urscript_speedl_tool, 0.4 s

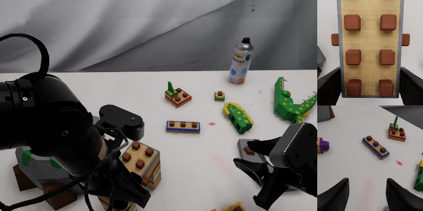R 161 367 241, -57 48 67, 70 -13 70, 44. L -95 357 176, 7 99 15, 86 1 -51, 63. Camera 471, -3 68 73, 100 5 0

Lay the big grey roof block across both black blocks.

speedl(in_tool([0.000, 0.000, 0.000, 0.00, 0.00, 0.00]), a=5) # right
rq_move(142) # right
speedl(in_tool([0.043, 0.009, -0.055, -0.07, 0.25, 0.00]), a=5) # left
rq_move(122) # left
